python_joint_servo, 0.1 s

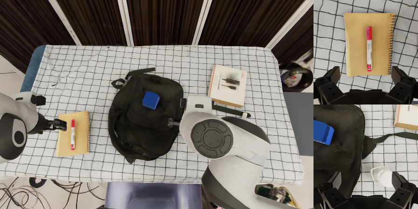R joints 98 -61 -75 -146 -81 113 28, 460 -109 220, 35 -2 -94, -3 -100 1, 85. L joints 18 -8 3 -149 0 144 -35, 409 409 166, 3 1 -100, 20 -98 0, 84. Camera 283 -15 835, 36 4 -93, 7 -100 -1
right.servo_j([1.713, -1.061, -1.302, -2.555, -1.421, 1.973, 0.487])
right.gripper.move(0.085)
left.servo_j([0.320, -0.132, 0.050, -2.607, 0.003, 2.508, -0.613])
left.gripper.move(0.084)

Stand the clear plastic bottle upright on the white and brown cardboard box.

right.servo_j([1.516, -1.153, -1.231, -2.666, -1.375, 1.954, 0.320])
left.gripper.move(0.085)
